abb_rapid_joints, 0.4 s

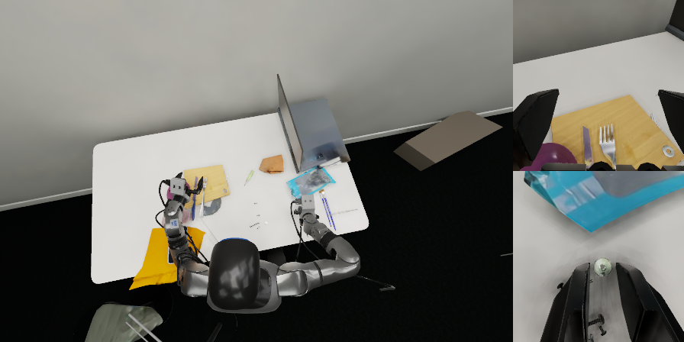R joints -29 -74 56 -10 91 10 -27, 263 -241 12, 58 1 -81, 4 -100 2, 20. L joints -26 31 24 -25 -18 64 -22, 362 215 167, 92 -23 -32, -23 -97 3, 82. Camera 67 -46 1056, 33 1 -94, -1 -100 -1
T_ROB_R: MoveAbsJ [-28.5,-74.4,56.0,-10.5,91.1,10.2,-27.0], vmax, fine, tool0;
T_ROB_R: g_MoveTo 20.4;
T_ROB_L: MoveAbsJ [-25.9,30.6,24.3,-25.1,-18.3,63.6,-22.0], vmax, fine, tool0;
T_ROB_L: g_MoveTo 81.8;

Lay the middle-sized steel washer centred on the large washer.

T_ROB_R: MoveAbsJ [-28.7,-74.3,56.1,-10.4,91.1,10.3,-27.0], vmax, fine, tool0;
T_ROB_R: g_MoveTo 9.0;
